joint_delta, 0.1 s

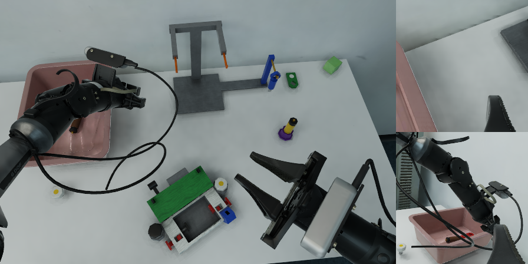R joints 34 50 -20 -29 -33 15, 217 -92 318, 66 75 7, 73 -66 20, 33. L joints -15 113 -84 -24 21 29, 507 117 148, 62 -33 -71, -47 -88 1, 33. Camera 95 1 703, 45 -5 -89, -12 -99 0

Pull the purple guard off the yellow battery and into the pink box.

R500500500500500500499 L461498519480455503501
